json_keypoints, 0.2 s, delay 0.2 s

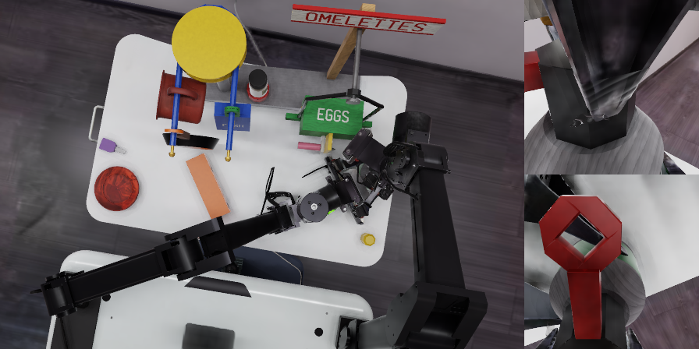R 351 -313 96, -2 -3 -100, 88 -48 0, 38. L 347 -307 32, 57 -81 -10, -82 -58 0, 74. Camera 262 -67 999, 5 1 -100, 16 -99 0
{"right": {"points": [353.2, -308.9, 216.1, 325.6, -298.8, 96.2, 376.5, -326.5, 96.2]}, "left": {"points": [278.3, -209.8, 44.6, 308.9, -334.4, 32.0, 385.6, -280.2, 32.0]}}

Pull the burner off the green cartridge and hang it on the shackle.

{"right": {"points": [353.2, -308.8, 238.6, 341.5, -307.3, 118.8, 359.1, -316.8, 118.6]}, "left": {"points": [279.2, -209.9, 45.6, 326.4, -322.7, 33.0, 369.9, -291.8, 33.0]}}
